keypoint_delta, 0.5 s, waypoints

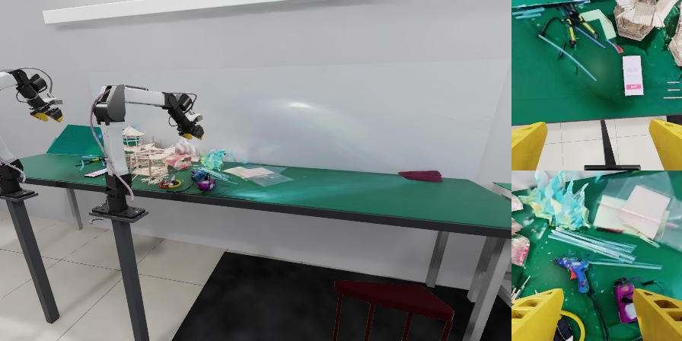R -309 186 1199, 35 76 55, 87 -4 -49, 64. L -1094 106 1281, 12 86 50, 96 3 -29, 94. Camera 429, 0 29 96, 100 0 0

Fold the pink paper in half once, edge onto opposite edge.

R577616603591466492527469483
